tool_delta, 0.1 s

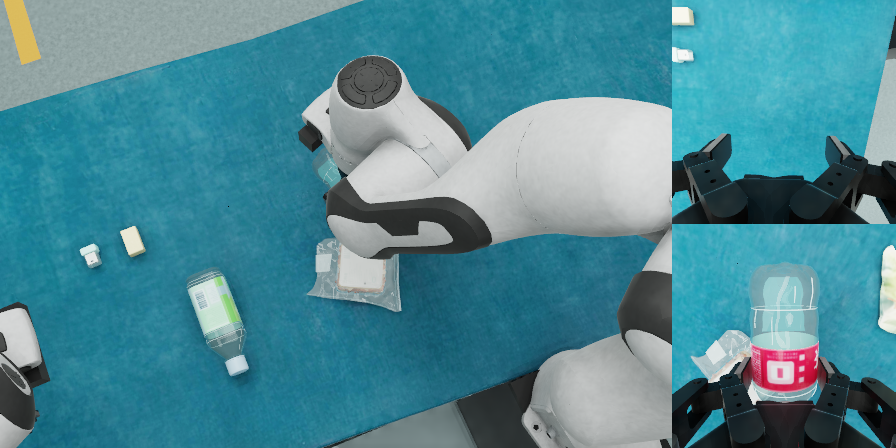R 28 1075 370, 1 100 -3, 71 2 70, 58. L -409 991 91, 1 100 0, 39 0 -92, 85. Camera 1191, -1 96 29, 100 1 0

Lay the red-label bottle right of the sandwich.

R462537496498503510460 L500500500500500500500
